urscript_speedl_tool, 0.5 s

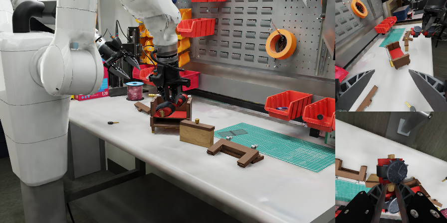R 15 312 1168, 9 98 18, -85 -2 52, 16. L -143 256 1440, 75 62 -23, -45 23 -87, 82. Camera 471, 0 28 96, 100 0 0

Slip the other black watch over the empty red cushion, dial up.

speedl(in_tool([-0.002, 0.037, 0.041, 0.00, -0.02, 0.43]), a=5) # right
rq_move(255) # right
speedl(in_tool([-0.058, -0.057, -0.063, 0.00, -0.22, -0.37]), a=5) # left
rq_move(0) # left
